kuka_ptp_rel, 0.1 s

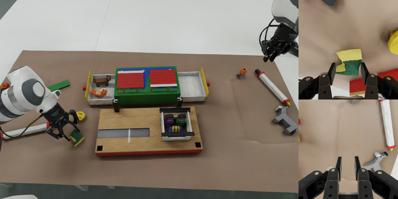R joints -11 12 2 -88 0 100 -12, 624 -495 263, 0 0 -100, 8 -100 0, 25. L joints 12 -5 -13 -147 -26 119 -33, 349 347 30, -31 -39 -87, 80 -59 -2, 54. Camera -2 -10 827, 57 2 -82, 4 -100 0

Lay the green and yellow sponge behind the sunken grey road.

R: GRIP(24.9)
L: PTP_REL {A1 0.14, A2 0.04, A3 -0.19, A4 0.07, A5 -0.03, A6 -0.02, A7 -0.01}
L: GRIP(53.2)
